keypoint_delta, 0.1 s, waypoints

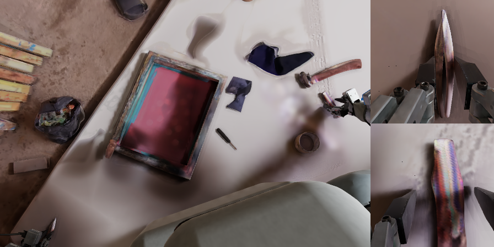R 619 1191 353, -26 86 44, 86 0 51, 61. L -524 1190 -165, 12 91 39, 96 0 -29, 18. Camera 1206, 0 98 22, 100 0 0

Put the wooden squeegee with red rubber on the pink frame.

R505501494496498499504498503 L512460515483500505518500495
